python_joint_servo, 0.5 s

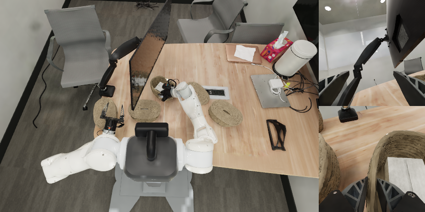R joints -59 -69 61 -81 -4 41 56, 515 -27 81, 31 63 -71, 89 -46 -3, 13. L joints 118 -25 -57 -111 4 -43 61, 348 257 206, 92 -18 36, -8 -96 -26, 79. Camera -160 -29 1204, 46 0 -89, 3 -100 1
right.servo_j([-1.028, -1.197, 1.064, -1.413, -0.073, 0.711, 0.969])
right.gripper.move(0.013)
left.servo_j([2.067, -0.443, -1.003, -1.934, 0.074, -0.746, 1.070])
left.gripper.move(0.079)

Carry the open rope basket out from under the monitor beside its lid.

right.servo_j([-1.206, -1.202, 1.191, -1.610, -0.075, 0.866, 0.787])
right.gripper.move(0.000)
